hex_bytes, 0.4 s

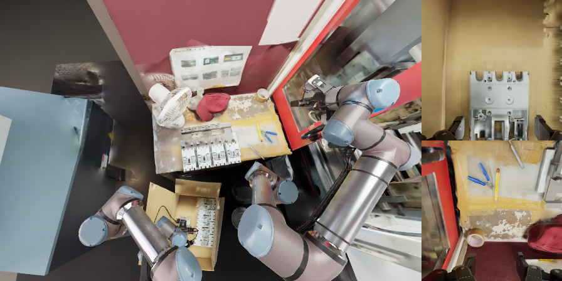R 452 559 389, -8 87 48, -98 1 -19, 54. L -88 1242 -242, 0 100 0, 100 0 -8, 88. Camera 974, 8 94 33, 100 -8 0

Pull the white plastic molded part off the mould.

8008008008008008006197FF80178F800800800000
